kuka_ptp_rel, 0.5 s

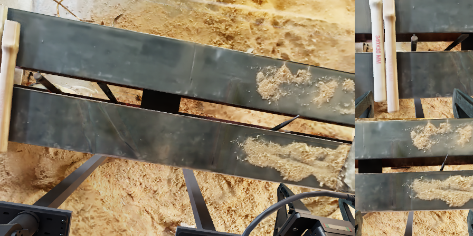R joints -13 78 98 -83 -6 -11, 278 -297 306, 46 0 -89, -2 -100 -1, 98. L joints 11 79 82 -70 5 10, 300 294 233, 39 -1 -92, 0 -100 1, 75. Camera 385 -50 637, -7 -7 -100, 17 -98 5

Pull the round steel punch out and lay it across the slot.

L: PTP_REL {A1 -2.07, A2 5.63, A3 -6.79, A4 9.56, A5 -1.16, A6 -1.26}
L: GRIP(53.8)
